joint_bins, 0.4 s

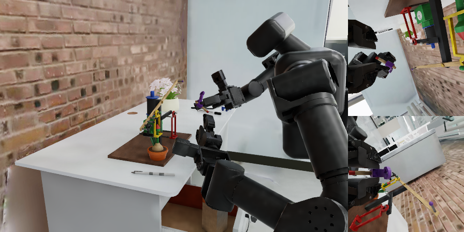R joints -29 -94 62 -140 -91 -20 26, 335 -83 175, 39 92 5, 82 -32 -48, 18. L joints 19 39 -11 -131 103 31 -20, 302 -5 121, 40 -88 26, -36 11 93, 30. Camera 55 958 423, 34 -90 -27, -94 -35 0

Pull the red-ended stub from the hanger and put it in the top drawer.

188 195 126 120 111 77 93 0 128 128 128 128 128 128 128 95
